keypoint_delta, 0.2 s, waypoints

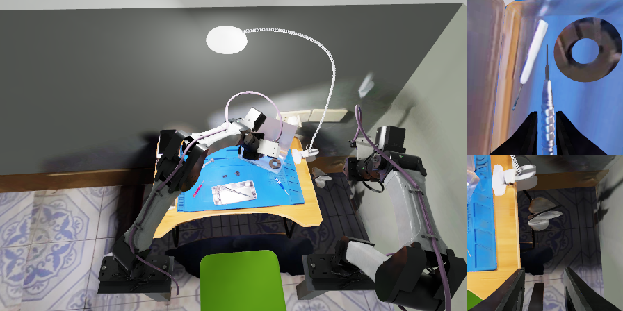R 386 715 438, -2 87 49, 100 1 3, 31. L 135 866 600, 49 85 20, -24 35 -90, 14. Camera 891, 2 83 56, 100 -3 0

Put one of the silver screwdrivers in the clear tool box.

R500500500504500500496500500 L499499500499503488504496508
